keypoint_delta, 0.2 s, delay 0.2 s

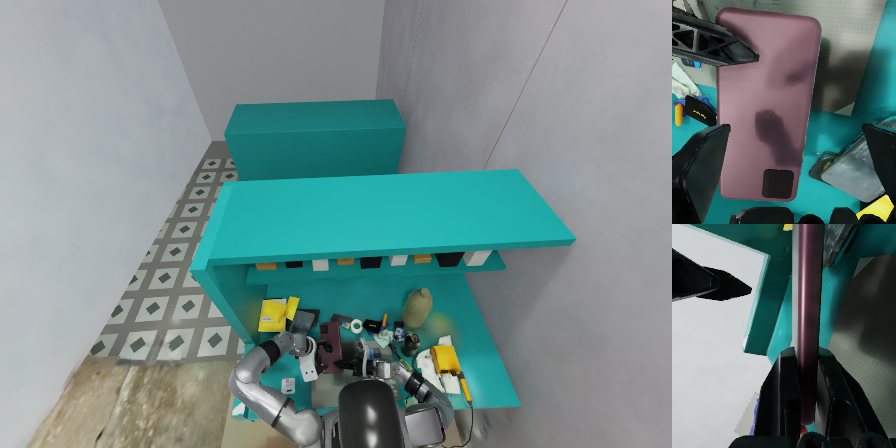R -3 1037 276, -94 28 18, 32 89 31, 9. L -63 990 297, 32 94 14, -94 33 -8, 80. Camera 1131, 0 74 67, 100 1 0

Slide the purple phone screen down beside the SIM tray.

R500500500503507503497492498 L501505499512500516516484510
